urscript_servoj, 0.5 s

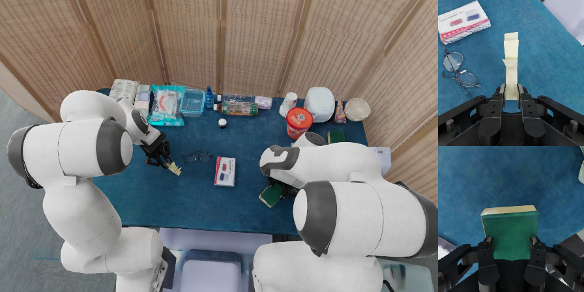R joints 4 -8 -8 -165 16 145 -17, 297 -241 84, -18 19 -97, -71 -70 0, 46. L joints 6 10 0 -142 -32 126 107, 386 218 85, -27 -46 -85, -87 50 1, 16. Camera -94 -31 1104, 49 3 -87, 7 -100 1
servoj([0.0734, -0.1399, -0.1334, -2.8873, 0.2737, 2.5314, -0.2910]) # right
rq_move(118) # right
servoj([0.1105, 0.1781, 0.0081, -2.4771, -0.5577, 2.2077, 1.8666]) # left
rq_move(206) # left

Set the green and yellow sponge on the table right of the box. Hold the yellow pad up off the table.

servoj([0.0802, -0.1199, -0.1334, -2.8714, 0.3132, 2.5504, -0.2424]) # right
rq_move(119) # right
servoj([0.0850, 0.1426, -0.0176, -2.4934, -0.5849, 2.2181, 1.8145]) # left
rq_move(255) # left
